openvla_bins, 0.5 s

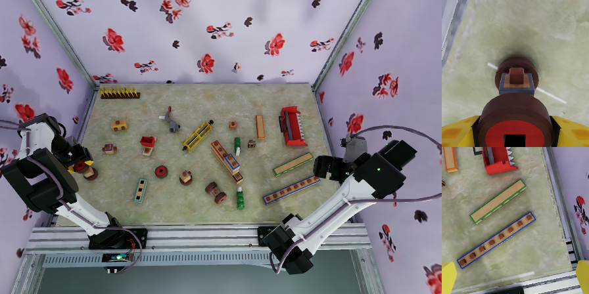R 346 65 695, 7 -4 100, 98 16 -6, 93. L -535 74 889, 2 54 84, 84 -46 28, 51. Camera 912, 2 -48 -88

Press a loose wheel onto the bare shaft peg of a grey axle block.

128 128 128 128 128 128 255 129 128 130 130 129 129 24
